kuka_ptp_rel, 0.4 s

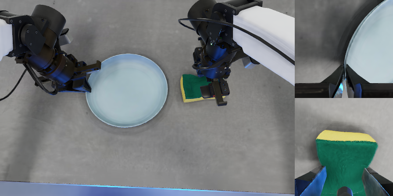R joints 28 121 93 -61 1 106, 363 -122 26, -3 -1 -100, -98 -19 3, 46. L joints -12 109 69 -43 22 -17, 337 161 25, 0 -40 -92, 7 -92 40, 3. Camera 69 -2 606, 40 3 -92, 7 -100 0

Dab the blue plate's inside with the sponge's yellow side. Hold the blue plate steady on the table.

R: PTP_REL {A1 0.04, A2 0.27, A3 -1.33, A4 1.57, A5 0.00, A6 0.06}
R: GRIP(1.2)
L: GRIP(0.0)
